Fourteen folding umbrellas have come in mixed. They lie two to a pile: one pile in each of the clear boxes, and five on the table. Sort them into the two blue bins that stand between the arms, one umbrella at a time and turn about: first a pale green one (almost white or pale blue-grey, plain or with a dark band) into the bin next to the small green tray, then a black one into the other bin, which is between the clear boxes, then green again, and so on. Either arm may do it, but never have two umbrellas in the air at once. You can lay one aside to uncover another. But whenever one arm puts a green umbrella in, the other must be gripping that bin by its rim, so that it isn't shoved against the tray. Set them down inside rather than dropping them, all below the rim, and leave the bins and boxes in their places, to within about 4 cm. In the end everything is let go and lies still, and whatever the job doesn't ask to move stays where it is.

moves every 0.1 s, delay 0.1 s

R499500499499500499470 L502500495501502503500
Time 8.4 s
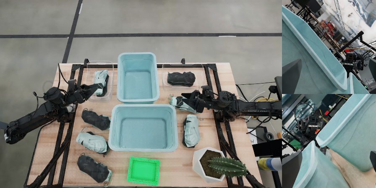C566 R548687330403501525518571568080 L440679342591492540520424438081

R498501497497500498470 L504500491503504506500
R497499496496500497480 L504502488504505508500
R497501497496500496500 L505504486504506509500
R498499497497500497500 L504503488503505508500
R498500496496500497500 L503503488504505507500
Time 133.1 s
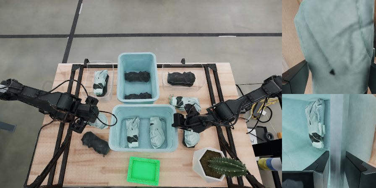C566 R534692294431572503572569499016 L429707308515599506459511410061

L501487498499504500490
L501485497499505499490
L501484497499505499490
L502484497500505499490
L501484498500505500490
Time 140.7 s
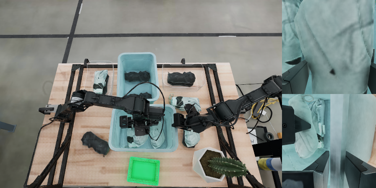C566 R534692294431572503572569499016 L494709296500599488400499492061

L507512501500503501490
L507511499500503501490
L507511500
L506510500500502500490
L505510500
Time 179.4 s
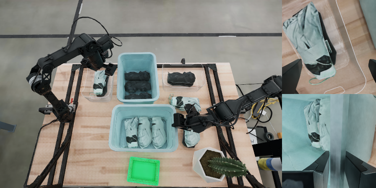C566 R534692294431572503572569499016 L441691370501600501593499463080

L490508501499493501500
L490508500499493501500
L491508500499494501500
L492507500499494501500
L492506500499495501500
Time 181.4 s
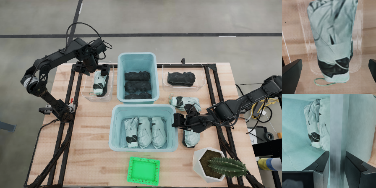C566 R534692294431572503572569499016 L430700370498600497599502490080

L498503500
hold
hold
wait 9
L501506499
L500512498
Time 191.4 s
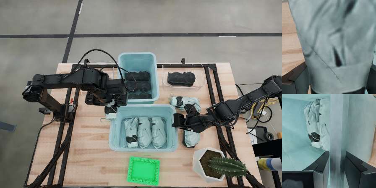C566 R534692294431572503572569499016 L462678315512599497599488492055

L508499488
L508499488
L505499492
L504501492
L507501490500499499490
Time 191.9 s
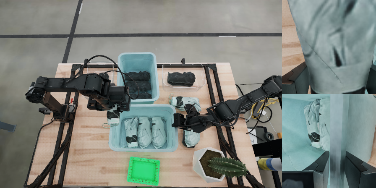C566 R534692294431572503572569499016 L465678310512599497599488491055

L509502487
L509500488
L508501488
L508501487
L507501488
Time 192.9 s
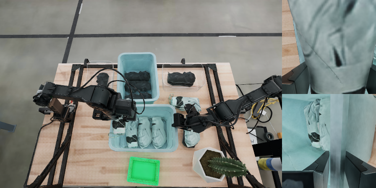C566 R534692294431572503572569499016 L473681299512599498599488493055

L509507490
L509508491500499501490
L509507490
L509506491500499501490
L508505492
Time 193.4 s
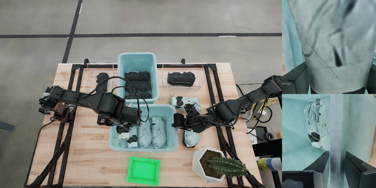C566 R534692294431572503572569499016 L477684294511599499599489494055

L507509495500499502490
L507511497
L508513497500499502490
L508512497500499502490
L509513497500499502490
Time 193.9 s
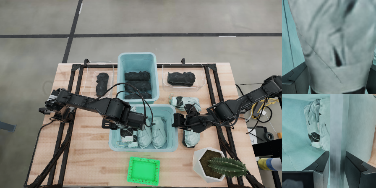C566 R534692294431572503572569499016 L481690292508600499600492496055

L509513498500499502490
L508512497500500502490
L507512498500500502490
L506513500500499502490
L506513500
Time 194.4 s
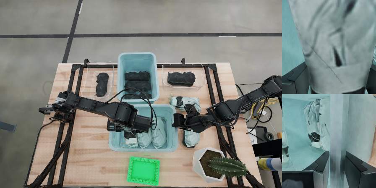C566 R534692294431572503572569499016 L484696291504600499600496496055

L506513500500499502490
L505514499
L507514500500499502490
L505511500
L504510500
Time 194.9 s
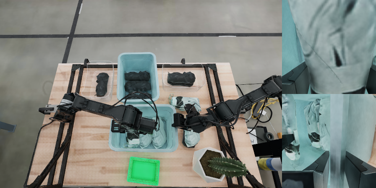C566 R534692294431572503572569499016 L487703291501600500600499498055

L503512500499499501490
L503513500499499502490
L503512501
L503510500
L503509500500500501490
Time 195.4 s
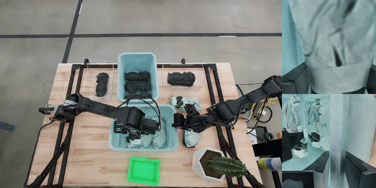C566 R534692294431572503572569499016 L488708291500600499600500499055

L502510500
L501506500
L501505500
L501506500
L501506500500499501490
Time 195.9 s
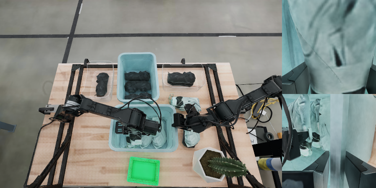C566 R534692294431572503572569499016 L489711291499600499600501499055

L501505500
L501505501
L501505500
L501505500
L500506500
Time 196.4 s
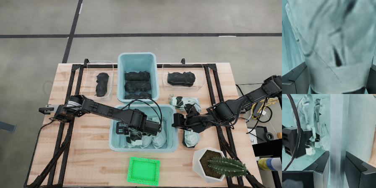C566 R534692294431572503572569499016 L489714291498600499600502500055

L500506501
L500506500
L500505500
L500505500
L499506500
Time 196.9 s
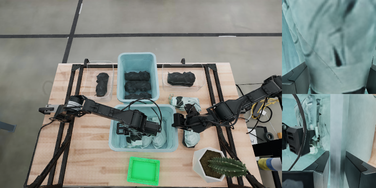C566 R534692294431572503572569499016 L489717291498600499600502500055

L500504500
L500503500
hold
hold
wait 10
L499500500500500501514
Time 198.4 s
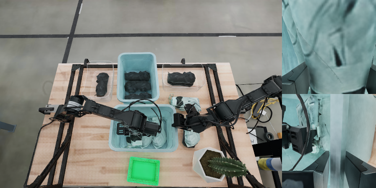C566 R534692294431572503572569499016 L489718291498600499600502500055

L500499500500500500511
L500493500500500500509
L500488500
L501487500
L498489502
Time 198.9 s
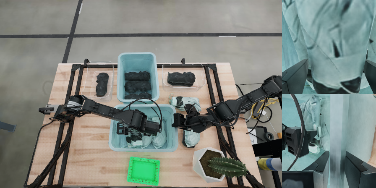C566 R534692294431572503572569499016 L489714291498600499600502500065

L498488502
L497487502
L498486502
L498485503
L498487502
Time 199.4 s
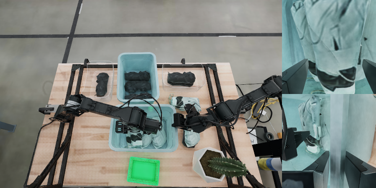C566 R534692294431572503572569499016 L489707292498600499600502500065

L498489504499500499500
L497489507
L496488507
L495488507501501499500
L495488508
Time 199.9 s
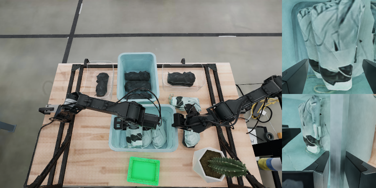C566 R534692294431572503572569499016 L488701295500600499600500500065

L495489507
L496489509500500499500
L496488507
L494491509500500499516
R501502500 L494492508500501499516
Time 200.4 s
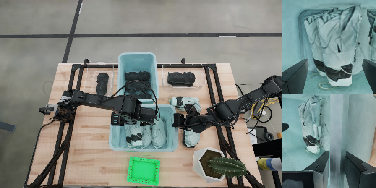C566 R534692294431572503572569499016 L486695299502600499600498500070

L493492509499501499510
L494491510
L493491510
L494491509500500499500
L494491510
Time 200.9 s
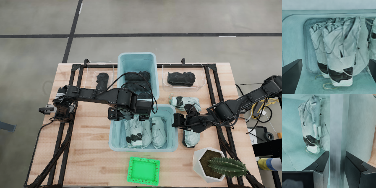C566 R534692294431572503572569499016 L483690304504600498600496500080

L494492509500501498500
L493494510
L492494510
L492494511
L491494511500500499500
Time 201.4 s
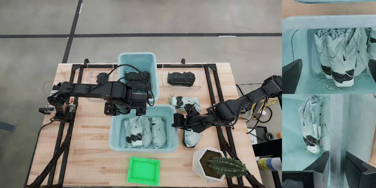C566 R534692294431572503572569499016 L480686309507600498600493499080

L491494511
L491494510500501499500
L492494510
L492495509499500499500
L491496510
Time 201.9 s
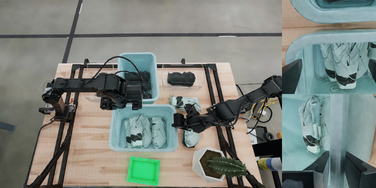C566 R534692294431572503572569499016 L476683315509600498600491499080

L490498511
L490499511
L490499511
L490499511
L490499510
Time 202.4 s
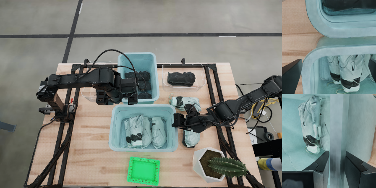C566 R534692294431572502572569499016 L471682320510600498600490500080

L489498511
L490500510
L490501510
L490501510500501501500
L490501510
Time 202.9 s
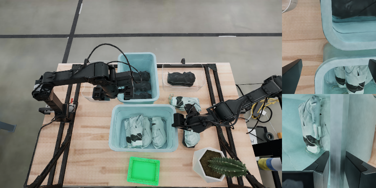C566 R534692294431572502572569499016 L466681326509600498600491499080

L490502510
L489502511
L489501511500500501500
L489501511
L490501510
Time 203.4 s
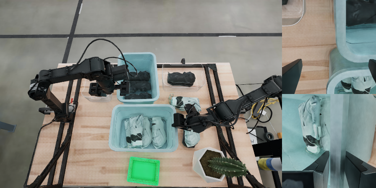C566 R534692294431572502572569499016 L461682331508600498600492499080

L490502509
L490502510500500501500
L489503510
L489504511
L490504510500501501500
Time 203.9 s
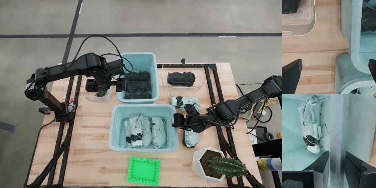C566 R534692294431572502572569499016 L456683337507600498600493499080

L490503510
L490504510500500502500
L490503510
L491505510
L491506510
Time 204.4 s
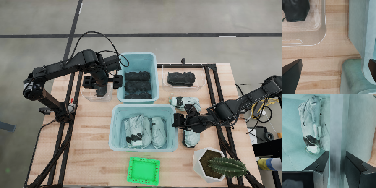C566 R534692294431572502572569499016 L452684342506600497600494499080

L491507511
L491506510499500502500
L491507510
L491507510
L491507510
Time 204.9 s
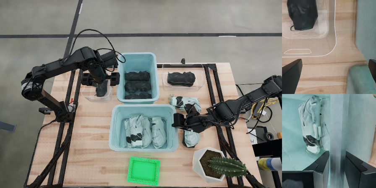C566 R534692294431572502572569499016 L447687347504600497600496499080

L492506510
L493507509500500501500
L493509509
L493509510500500502500
L493509510
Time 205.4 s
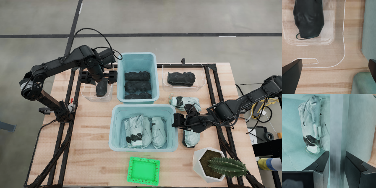C566 R534692294431572502572569499016 L444691352504600497600496499080

L493509510
L493511510
L493510510500501501500
L494509509
L494509510500500502500
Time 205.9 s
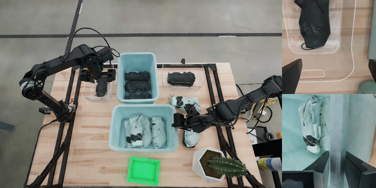C566 R534692294431572502572569499016 L441695357502600497600498498080

L493510509
L493510509
L494510510
L494510510500501501500
L494511509
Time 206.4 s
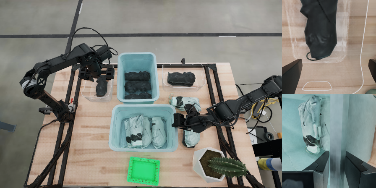C566 R534692294431572502572569499016 L438699362501600497600499499080

L494510509499500502500
L494508506
L495507506
L496507506
L495507506
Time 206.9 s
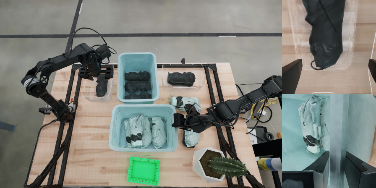C566 R534692294431572502572569499016 L435703366500600497600500499080

L496506505
L496506504
L497506504500501501500
L497505504
L498504503
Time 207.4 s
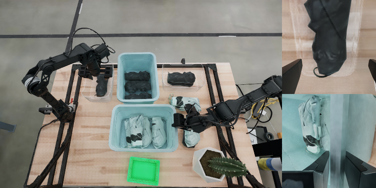C566 R534692294431572502572569499016 L434706368499600497600501498080

L497504502
L497504503
L498502502
L498503502
L498504502
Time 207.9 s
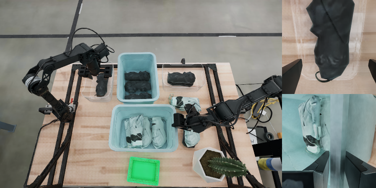C566 R534692294431572502572569499016 L433707370499600497600501498080

L498504502500500501500
L498504503
L497504503
L498504502
L497505502
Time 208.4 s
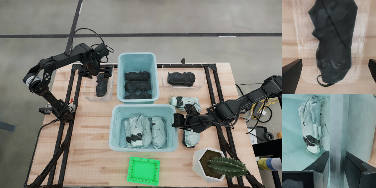C566 R534692294431572502572569499016 L432708371498600497600502499080

L498503502
L499502500
hold
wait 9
L500506500
L500512500
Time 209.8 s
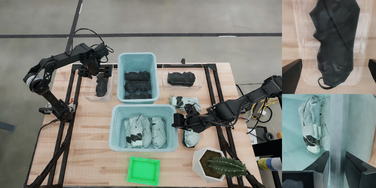C566 R534692294431572502572569499016 L431710371498600497600502498080

L501515500499501500500
L501515500
L501515500
L501511500
L500511500
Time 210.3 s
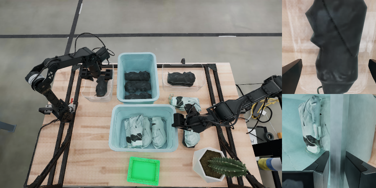C566 R534692294431572502572569499016 L431717372498600496600502497080

L500513500
L501515500
L501514500
L501514500
L501514500
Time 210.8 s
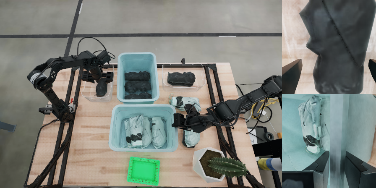C566 R534692294431572502572569499016 L431724371498600496600502497080

L501514500
L500509500500500500460
L500503500500500500460
L501499500500500500460
L500499500500500500460
